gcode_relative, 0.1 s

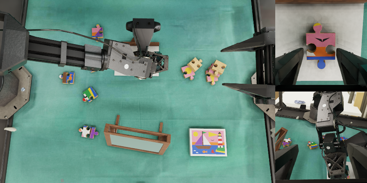R -3 -177 269, -2 100 -5, 99 3 16, 65. L 95 -2 22, 39 -1 -92, -1 -100 1, 42. Camera -133 8 664, 19 1 -98, 1 -100 0

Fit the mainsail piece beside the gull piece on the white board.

T2 G91 G1 X-3.6 Y4.1 Z7.1 A0.4 B0.6 C-2.2 S41.3
